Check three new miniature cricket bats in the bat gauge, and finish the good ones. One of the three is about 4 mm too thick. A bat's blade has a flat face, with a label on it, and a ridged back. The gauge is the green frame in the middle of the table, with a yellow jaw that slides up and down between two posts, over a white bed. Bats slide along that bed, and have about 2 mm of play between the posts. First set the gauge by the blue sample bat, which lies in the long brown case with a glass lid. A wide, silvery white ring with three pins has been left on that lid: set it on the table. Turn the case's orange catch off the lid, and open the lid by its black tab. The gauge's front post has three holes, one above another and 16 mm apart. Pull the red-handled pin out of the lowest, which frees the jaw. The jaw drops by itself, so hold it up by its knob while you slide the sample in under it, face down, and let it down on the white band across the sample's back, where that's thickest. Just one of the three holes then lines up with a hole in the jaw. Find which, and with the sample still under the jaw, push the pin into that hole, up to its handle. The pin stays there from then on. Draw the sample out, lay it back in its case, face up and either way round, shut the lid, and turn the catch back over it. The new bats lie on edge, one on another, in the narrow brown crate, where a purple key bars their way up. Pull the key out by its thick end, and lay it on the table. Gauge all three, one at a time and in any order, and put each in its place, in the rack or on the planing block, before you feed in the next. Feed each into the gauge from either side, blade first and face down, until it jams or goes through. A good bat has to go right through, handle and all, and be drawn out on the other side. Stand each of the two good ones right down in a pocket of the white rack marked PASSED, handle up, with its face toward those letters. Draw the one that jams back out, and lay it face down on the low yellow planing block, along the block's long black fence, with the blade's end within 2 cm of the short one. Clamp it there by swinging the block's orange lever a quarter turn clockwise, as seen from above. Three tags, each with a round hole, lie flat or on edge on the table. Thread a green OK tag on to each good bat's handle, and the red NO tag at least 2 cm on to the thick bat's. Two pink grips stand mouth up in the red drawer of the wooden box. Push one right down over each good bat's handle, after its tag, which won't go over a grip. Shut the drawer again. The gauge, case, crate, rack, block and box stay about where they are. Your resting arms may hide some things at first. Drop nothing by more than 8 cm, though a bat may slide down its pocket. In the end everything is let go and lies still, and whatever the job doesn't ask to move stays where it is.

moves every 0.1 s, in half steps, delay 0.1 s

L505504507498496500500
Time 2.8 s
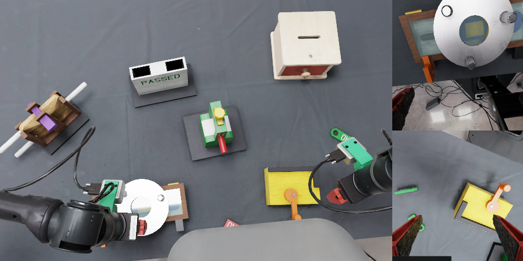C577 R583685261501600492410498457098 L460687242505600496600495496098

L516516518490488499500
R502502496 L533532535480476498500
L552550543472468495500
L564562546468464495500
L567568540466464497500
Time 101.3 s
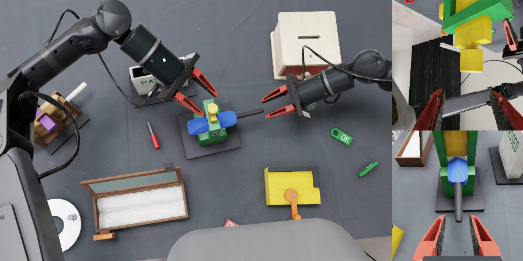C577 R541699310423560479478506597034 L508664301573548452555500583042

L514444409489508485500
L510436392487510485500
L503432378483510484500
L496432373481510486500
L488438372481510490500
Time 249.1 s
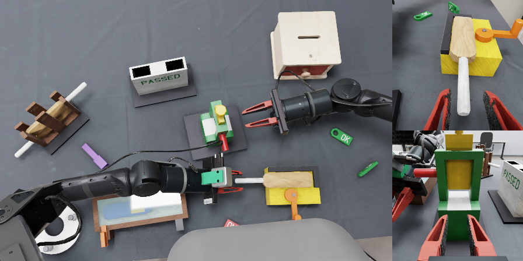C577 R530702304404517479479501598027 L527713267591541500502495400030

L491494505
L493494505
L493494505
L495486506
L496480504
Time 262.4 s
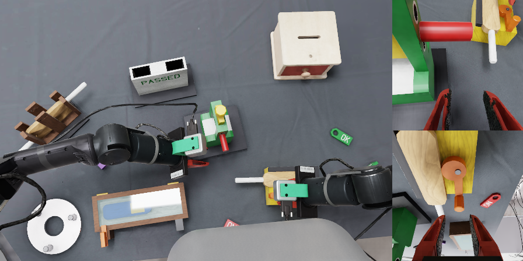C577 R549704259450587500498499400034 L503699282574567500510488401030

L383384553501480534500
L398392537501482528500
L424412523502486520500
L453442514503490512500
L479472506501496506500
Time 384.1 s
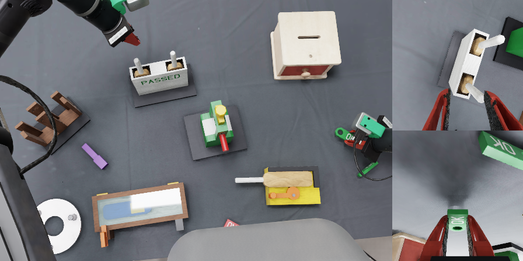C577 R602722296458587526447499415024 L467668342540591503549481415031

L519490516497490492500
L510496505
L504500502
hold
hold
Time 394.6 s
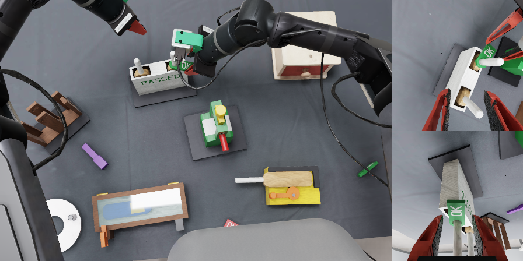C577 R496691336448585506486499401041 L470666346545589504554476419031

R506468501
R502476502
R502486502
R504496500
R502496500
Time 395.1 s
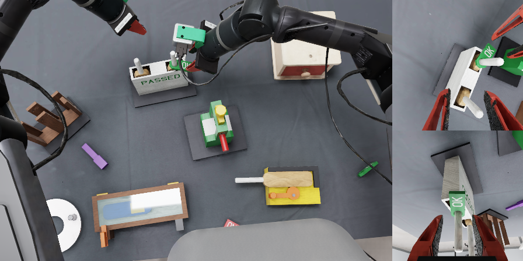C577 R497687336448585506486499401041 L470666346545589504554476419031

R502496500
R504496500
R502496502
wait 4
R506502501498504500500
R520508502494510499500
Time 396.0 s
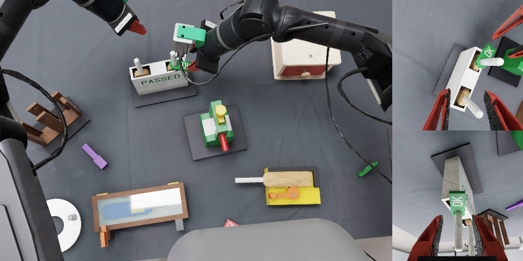C577 R497687336449586506485499401041 L470666346545589504554476419031

R542516504488516497500
R566526504482524496500
R586532504478534496500
R606542500474542496500
R623550495470548495500
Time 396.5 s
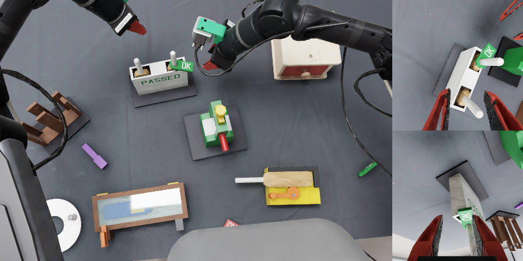C577 R510689337452587505465486407041 L470666346545589504554476419031

R638552489467552493500
R650554482465556493500
R655554470463560493500
R660554459461564490500
R663550449461566488500
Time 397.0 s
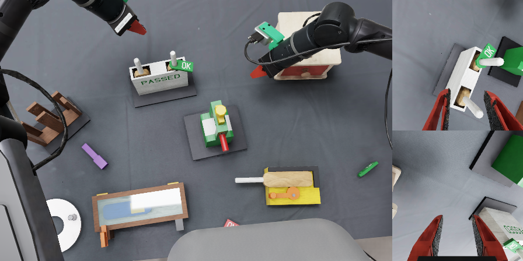C577 R542701333458591500426466443041 L470666346545589504554476419031

R662546441461568488500
R659542430463568487500
R654536422463566487500
R644530415465566487500
R637524412467564485500
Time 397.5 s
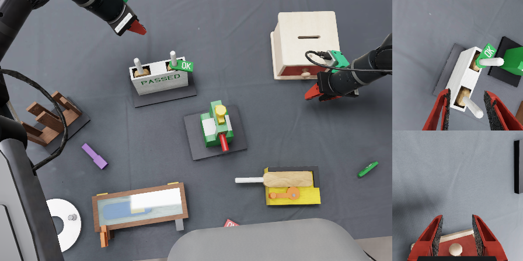C577 R579710317465593492406466507041 L470666346545589504554476419031

R625520409469560485500
R611514410471556485500
R596510413473550485500
R584506421477544488500
R569504430481538490500
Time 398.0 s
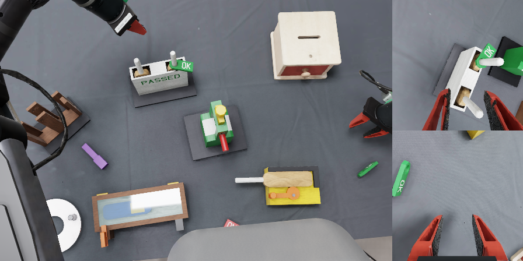C577 R605713297471594485420485558041 L470666346545589504554476419031

R554502441483532490500
R538500455487522493500
R523502472492512495500
R509502485496506498500
R501504492
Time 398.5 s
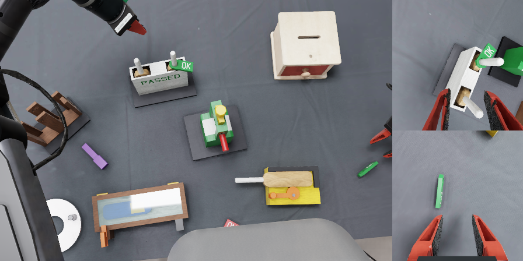C577 R615712287473594481433496575041 L470666346545589504554476419031

R500504496
R500504496
R500504496
R500504496
R500502496
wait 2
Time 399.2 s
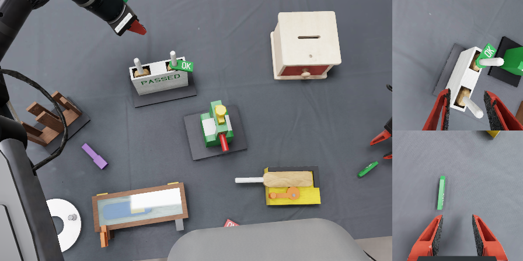C577 R615713286473594480434497575041 L470666346545589504554476419031

hold
R505518486498506500500
R515546463496514498500
R520554454494516495500
R515532467496510496500
R505508490
hold
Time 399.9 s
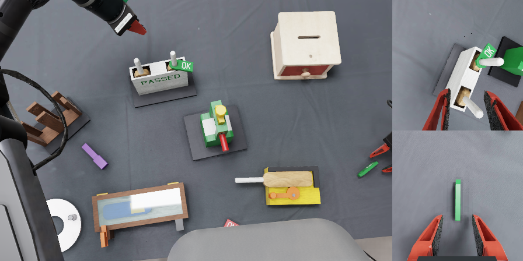C577 R618721279473594479441501580041 L470666346545589504554476419031

hold
R500500504
R500500504
hold
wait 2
R496506498500502502487
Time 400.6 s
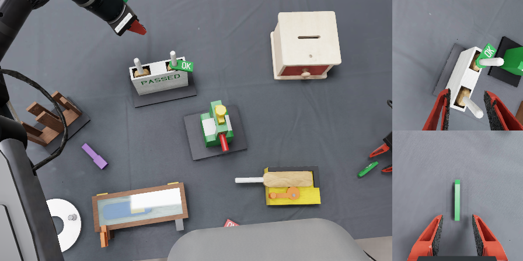C577 R617721279473594480441501580041 L470666346545589504554476419031

R493512493500502502487
R493520489498502500492
R493524491
R491526493
R490520495
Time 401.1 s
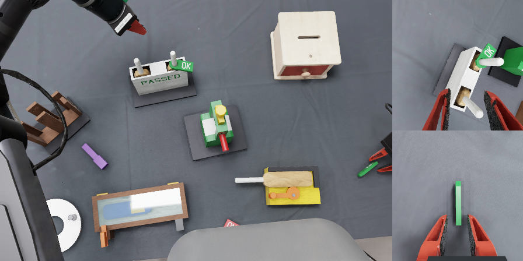C577 R617724278473594480442500582028 L470666346545589504554476419031

R492514495
R496512496
R496512496
R496510498
R496508500
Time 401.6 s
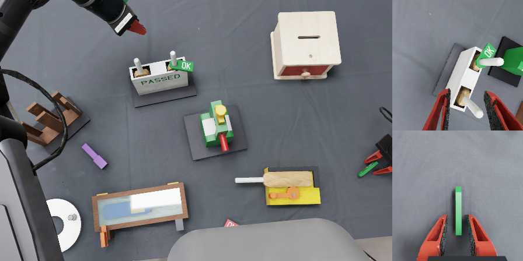C577 R615727277472594480442500581028 L470666346545589504554476419031

R498504500
R498502498500500500473
R498502498500500500473
R500502498500500500486
R500502498498500500495
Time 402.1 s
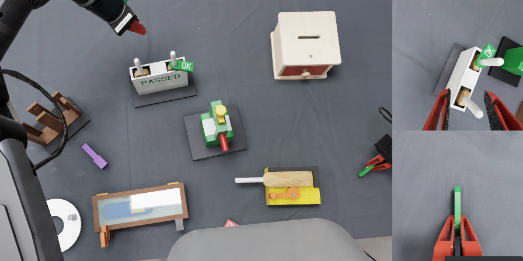C577 R615727278473594480442500581006 L470666346545589504554476419031

R500502498498500500495
R498502498500500500495
R498490498
R500478498
R502468502
R504464504
R503462506
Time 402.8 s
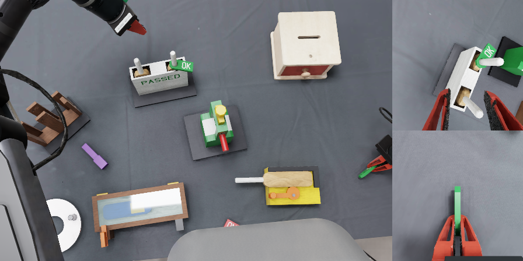C577 R615725277473594479442501581007 L470666346545589504554476419031

R502472504
R502484504
R502492502
R502492504
R502492502
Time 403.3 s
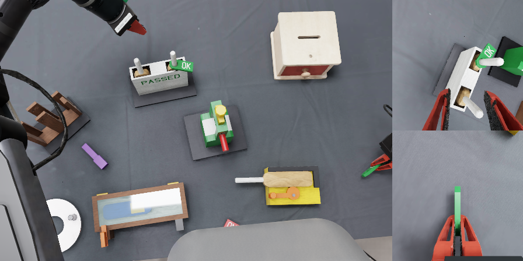C577 R615721277473594480442501581007 L470666346545589504554476419031

R502496502
hold
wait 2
L471498491495498508500
L404494473486492525500
L351484458477486536500
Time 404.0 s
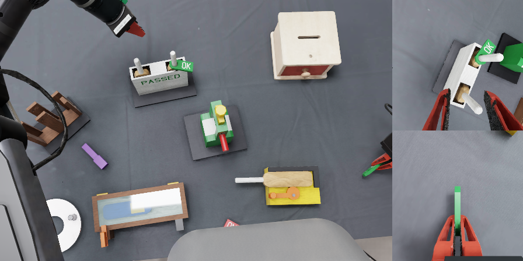C577 R615720277473594480442501581007 L467667344541591501555476420031

L359476463481484528500
L423480485493488513500
L476490498
L498496500
hold
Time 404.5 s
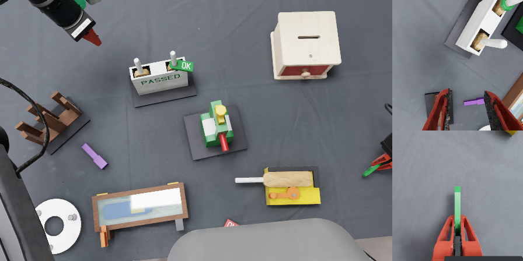C577 R615720277473594480442501581007 L447664338527596494565477427031

hold
R491498505498502502494
R470494523495510508494
R437488546491522513495
R403482571486530521495
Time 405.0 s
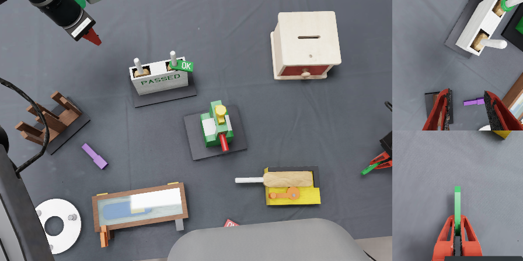C577 R612719279469592478447502585007 L447664338527596494565477427031

R371468593483534527494
R348452606477538530494
R329434615473538532494
R317416616469538533494
R307398611463538533494
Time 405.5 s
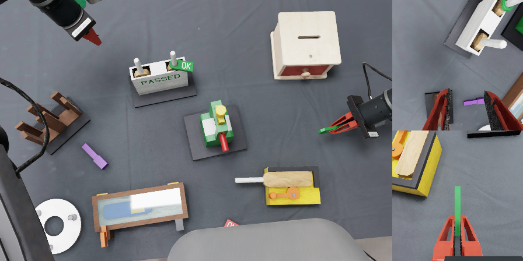C577 R580707302440577476479515597007 L447664338527596494565477427031

R306386603461534533494
R313380591461528531494
R326378576461524529495
R346386560464518525494
R372402542468514519494
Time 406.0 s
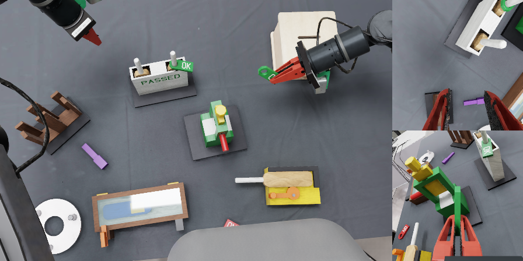C577 R539679324416548474500547588007 L447664338527596494565477427031

R401424529477510514495
R438454514487504507494
R471482507
R492498503
R496502502
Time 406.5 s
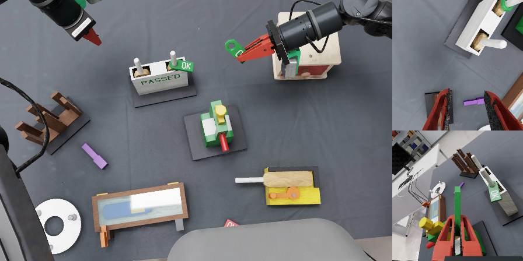C577 R522665329411537472500560580007 L447664338527596494565477427031

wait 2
R480502500494504503494
R436502500477512512495
R378506497454522520495
R331520484433526526495
R310534474419528525494
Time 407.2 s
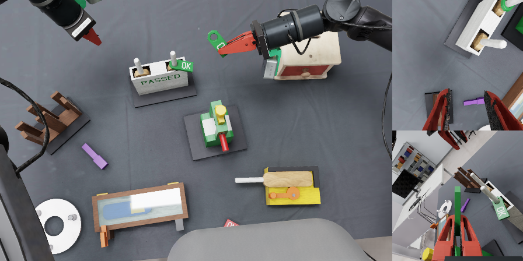C577 R508663332405522479503576565007 L447664338527596494565477427031

R312546471414530518494
R333552464418526513495
R369550462433518508495
R414538470455510504495
R459518482482504502494
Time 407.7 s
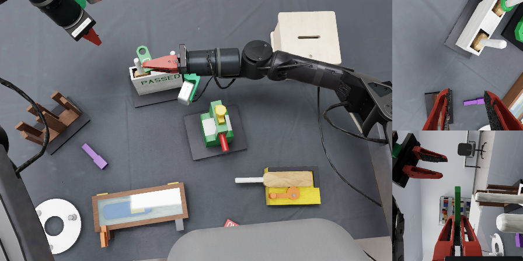C577 R470673327400501495501600504007 L447664338527596494565477427031

R490508497
R500506502
hold
hold
hold
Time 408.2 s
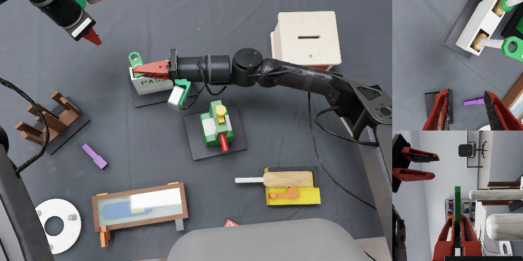C577 R467674325400500496500600498007 L447664338527596494565477427031

hold
R500504500
R500508502
R500508502
R500510500
R500510498500500502494
R498508496
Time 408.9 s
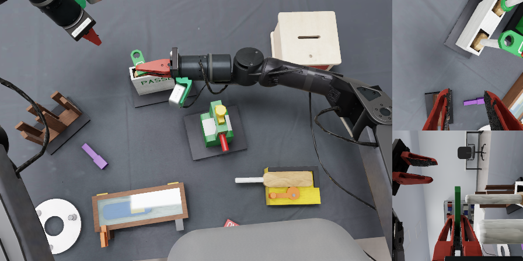C577 R468676327400500498500600499007 L447664338527596494565477427031

R497506494
R497502494
R497504494
R498506496
R499508494
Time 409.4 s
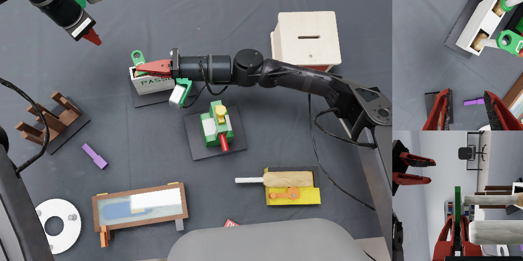C577 R468677328400500498500600499007 L447664338527596494565477427031

R497508494
R497508494
R497508494
R499510494
R499512494
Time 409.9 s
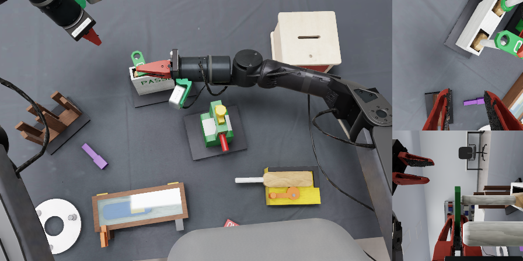C577 R468678327400500498500600499007 L447664338527596494565477427031

R499512494
R499512494
R499514494
R499516494
R499516492
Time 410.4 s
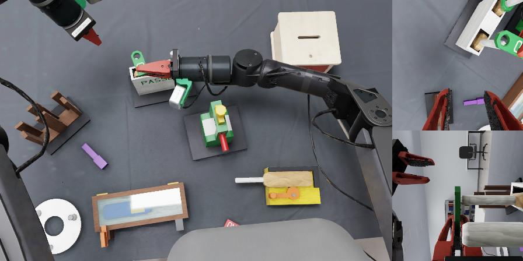C577 R468678327400499498499600499007 L447664338527596494565477427031

R499518494
R499520494
R499520494
R499520492
R499520494
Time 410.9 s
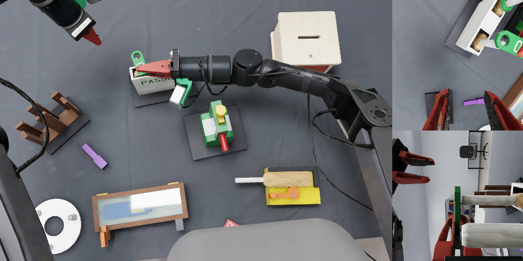C577 R468678328400499497499600500007 L447664338527596494565477427031

R499520492
R499520494
R499520494
R499520494
R499518494
R499518494
R499518494
R499518494
R499518494
R499518494
R499518494
R499518494
R499518494
R500510496
R500502498500500500495
R502494500
R502486502
R498482498
R493478493498500496495
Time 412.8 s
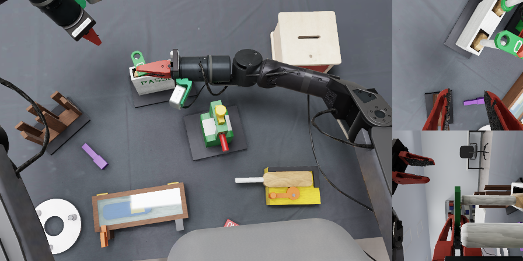C577 R468678327400499498499600499006 L447664338527596494565477427031

R495480493
R498484498
R500486502
R500486502
R500486500
